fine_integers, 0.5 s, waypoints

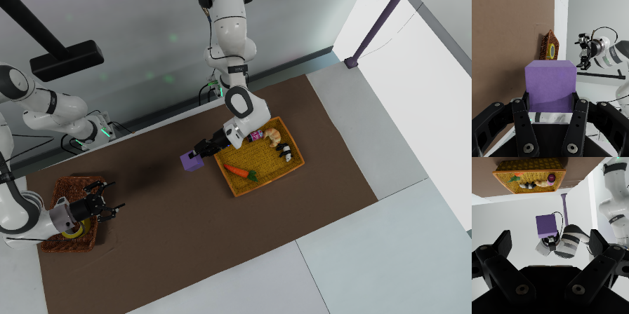R 476 -229 280, -13 94 -32, -99 -9 13, 88. L 450 85 285, 8 -93 -35, 1 -35 94, 56. Camera 767 131 1204, -26 11 -96, 38 92 0
47635,-22867,27959,-14873,14848,12054,8800,45030,8459,28492,19294,610,776,5566

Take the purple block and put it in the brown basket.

47339,-10809,29419,-12909,11498,12925,8784,46664,-371,29135,15644,991,899,1556
